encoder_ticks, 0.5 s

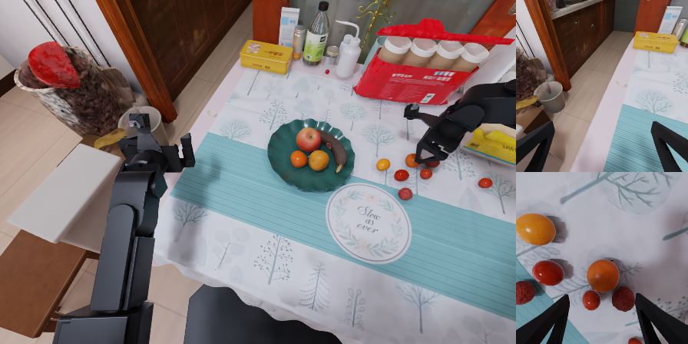R joints -61 52 88 -57 -64 37 56, 570 -428 63, 0 0 -100, 74 -68 0, 66. L joints -4 -6 1 106 6 0 -32, 559 235 140, 94 0 -34, 0 -100 0, 99. Torso joints 49. Base. Camera 217 23 568, 50 0 -87, 0 -100 0
1353,2637,3048,1403,1320,2464,2684,66,2007,1985,2065,3251,2114,2052,1682,99,49,0,0,2048

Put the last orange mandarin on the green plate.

1380,2595,3044,1465,1316,2428,2651,71,2007,1985,2065,3251,2114,2052,1682,99,49,0,0,2048
